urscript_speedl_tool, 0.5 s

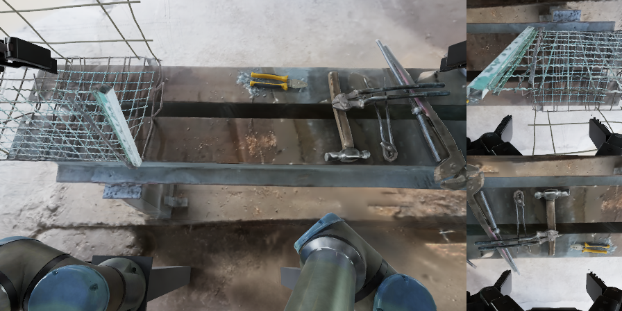R 374 333 287, 2 88 47, -100 0 5, 87. L -351 350 308, 2 89 45, -100 0 4, 88. Camera 763, -1 93 38, 100 1 0

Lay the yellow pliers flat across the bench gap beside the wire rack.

speedl(in_tool([-0.080, -0.003, 0.090, -0.14, 0.16, -0.46]), a=5) # right
rq_move(0) # right
speedl(in_tool([0.000, 0.000, 0.000, 0.00, 0.00, 0.00]), a=5) # left
rq_move(0) # left
